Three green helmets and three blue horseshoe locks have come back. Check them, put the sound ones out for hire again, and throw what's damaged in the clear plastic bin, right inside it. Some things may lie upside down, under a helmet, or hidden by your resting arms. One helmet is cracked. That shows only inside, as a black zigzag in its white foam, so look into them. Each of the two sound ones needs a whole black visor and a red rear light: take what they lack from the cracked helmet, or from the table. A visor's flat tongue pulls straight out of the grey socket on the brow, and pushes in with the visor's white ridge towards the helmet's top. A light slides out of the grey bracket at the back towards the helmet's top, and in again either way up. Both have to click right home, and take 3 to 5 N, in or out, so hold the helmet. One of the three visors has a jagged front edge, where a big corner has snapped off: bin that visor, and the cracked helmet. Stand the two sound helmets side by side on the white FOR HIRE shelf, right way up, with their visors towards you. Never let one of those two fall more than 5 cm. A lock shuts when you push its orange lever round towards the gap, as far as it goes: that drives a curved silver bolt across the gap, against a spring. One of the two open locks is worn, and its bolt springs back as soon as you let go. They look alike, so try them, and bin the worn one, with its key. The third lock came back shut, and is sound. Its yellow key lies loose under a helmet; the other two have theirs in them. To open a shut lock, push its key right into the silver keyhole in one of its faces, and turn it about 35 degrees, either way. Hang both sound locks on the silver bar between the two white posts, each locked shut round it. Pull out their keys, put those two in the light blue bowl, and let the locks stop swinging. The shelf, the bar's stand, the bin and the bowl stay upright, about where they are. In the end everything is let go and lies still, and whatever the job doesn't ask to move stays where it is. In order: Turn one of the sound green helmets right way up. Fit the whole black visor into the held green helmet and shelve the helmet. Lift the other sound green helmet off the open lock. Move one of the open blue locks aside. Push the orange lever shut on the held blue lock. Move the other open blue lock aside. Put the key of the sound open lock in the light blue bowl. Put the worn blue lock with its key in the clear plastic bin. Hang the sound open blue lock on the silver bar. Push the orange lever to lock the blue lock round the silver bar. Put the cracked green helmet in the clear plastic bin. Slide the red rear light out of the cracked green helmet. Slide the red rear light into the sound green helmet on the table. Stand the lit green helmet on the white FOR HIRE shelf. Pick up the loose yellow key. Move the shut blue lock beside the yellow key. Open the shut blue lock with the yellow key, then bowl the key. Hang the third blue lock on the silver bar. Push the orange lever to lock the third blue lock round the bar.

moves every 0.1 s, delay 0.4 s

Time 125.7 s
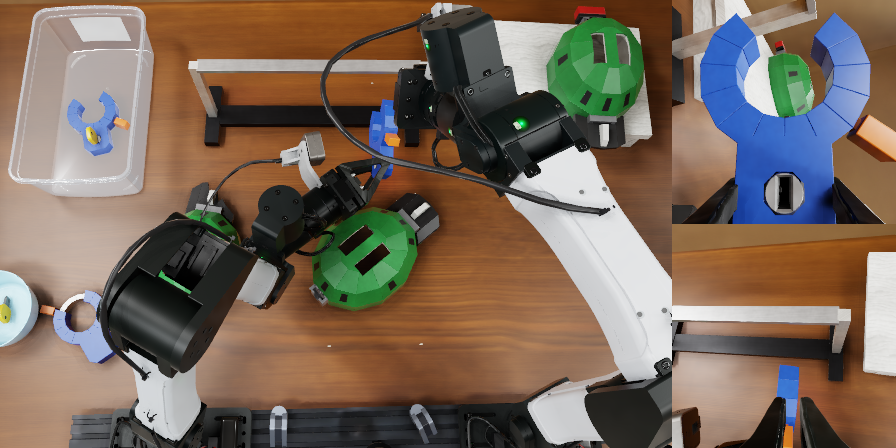C573 R527658344483572567598517507009 L519695333579508561520403487042

L500481509504499495490
L500484504504499497490
L500482504505499497490
L500482504505499497490
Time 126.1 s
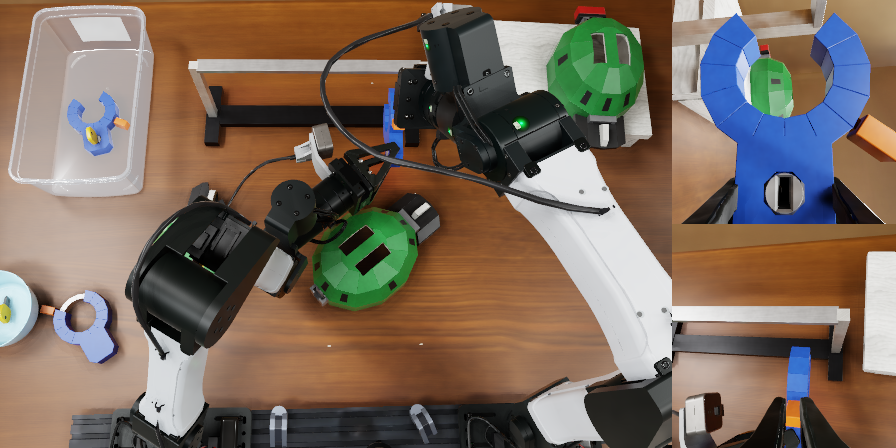C573 R527658344483572567598517506009 L523693338579501562505400495042

L500481504506499497490
L500483503505499497490
L499485502505499498490
L499488502503499498490
